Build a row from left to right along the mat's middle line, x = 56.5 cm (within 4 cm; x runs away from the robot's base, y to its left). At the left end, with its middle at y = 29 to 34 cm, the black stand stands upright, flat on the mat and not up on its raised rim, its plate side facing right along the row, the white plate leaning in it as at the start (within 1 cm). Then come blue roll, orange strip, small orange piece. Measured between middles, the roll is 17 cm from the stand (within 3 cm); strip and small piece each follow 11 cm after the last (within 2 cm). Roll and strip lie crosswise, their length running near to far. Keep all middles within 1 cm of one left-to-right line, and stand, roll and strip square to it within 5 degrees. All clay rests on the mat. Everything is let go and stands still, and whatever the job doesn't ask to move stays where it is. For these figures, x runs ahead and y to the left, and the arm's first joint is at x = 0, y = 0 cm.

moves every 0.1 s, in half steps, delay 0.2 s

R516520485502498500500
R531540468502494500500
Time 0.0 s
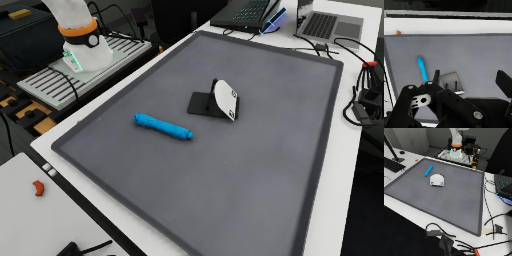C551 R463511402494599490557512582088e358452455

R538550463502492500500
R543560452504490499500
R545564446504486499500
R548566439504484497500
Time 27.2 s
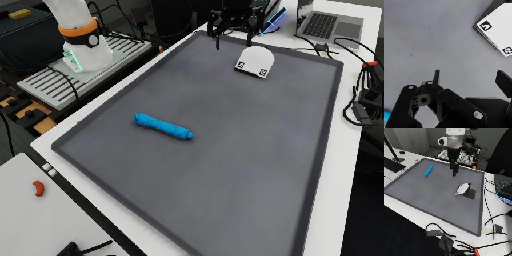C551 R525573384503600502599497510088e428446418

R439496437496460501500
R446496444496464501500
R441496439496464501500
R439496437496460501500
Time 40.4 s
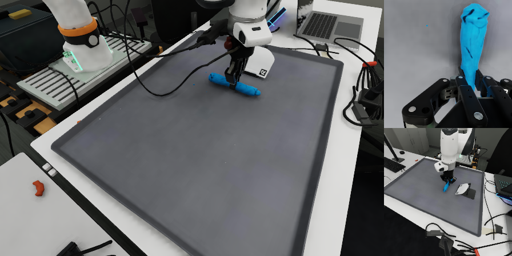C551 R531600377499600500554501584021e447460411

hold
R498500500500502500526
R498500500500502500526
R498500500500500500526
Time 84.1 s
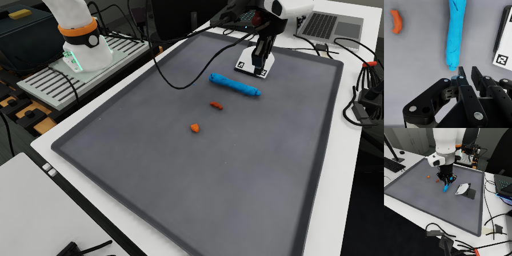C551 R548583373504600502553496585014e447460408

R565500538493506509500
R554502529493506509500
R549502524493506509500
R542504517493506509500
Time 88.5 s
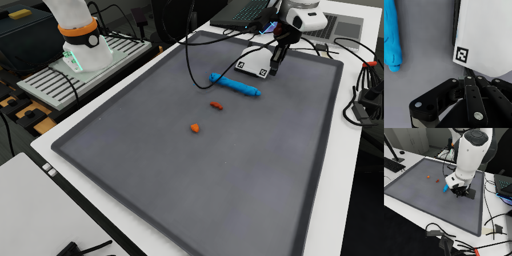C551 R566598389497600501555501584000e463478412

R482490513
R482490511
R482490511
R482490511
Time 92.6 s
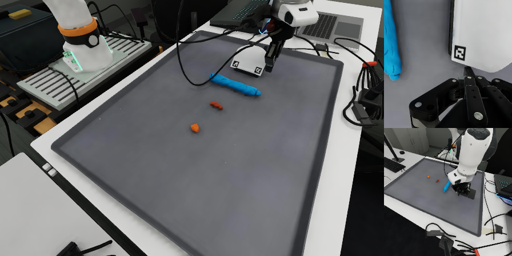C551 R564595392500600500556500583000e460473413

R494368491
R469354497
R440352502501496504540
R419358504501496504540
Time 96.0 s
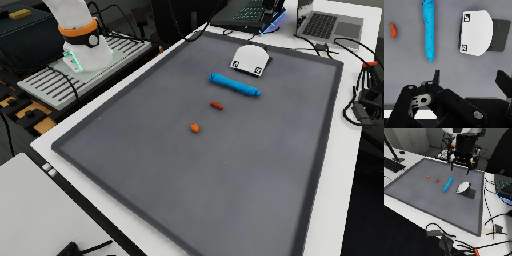C551 R552555389499600500555500583088e441453416

hold
hold
hold
hold
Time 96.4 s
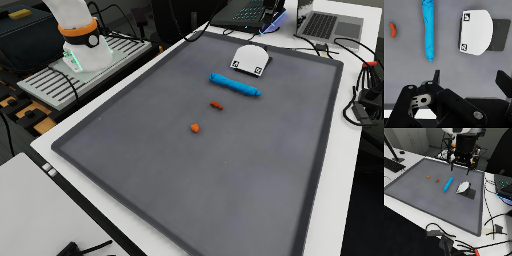C551 R552555389499600500555500583088e441453416

hold
hold
hold
hold
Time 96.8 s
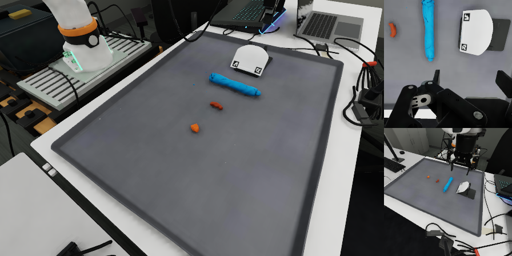C551 R552555389499600500555500583088e441453416

hold
hold
hold
hold
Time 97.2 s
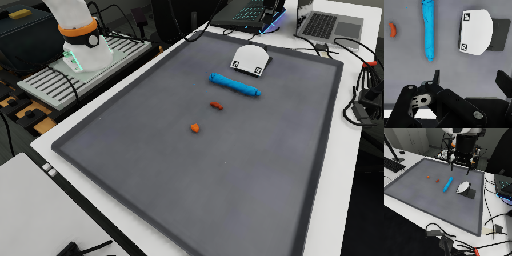C551 R552555389499600500555500583088e441453416

done
